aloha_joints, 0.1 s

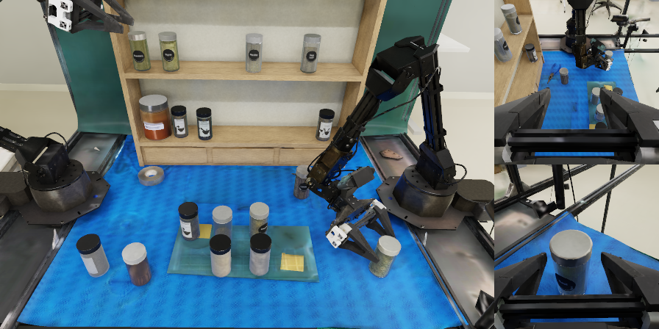R joints 6 26 43 -124 -87 17, -187 -294 69, -77 -59 -25, -61 79 2, 62. L joints 1 -55 22 -2 53 1, -2 227 464, -1 -94 -35, -100 1 1, 53. Camera -621 5 603, 81 -1 -59, 0 -100 2
[0.020, -0.958, 0.386, -0.036, 0.928, 0.014, 0.85, 0.108, 0.455, 0.743, -2.166, -1.527, 0.301, 0.99]

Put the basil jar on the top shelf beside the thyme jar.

[0.020, -0.958, 0.386, -0.036, 0.928, 0.015, 0.87, 0.114, 0.466, 0.747, -2.165, -1.526, 0.300, 0.99]
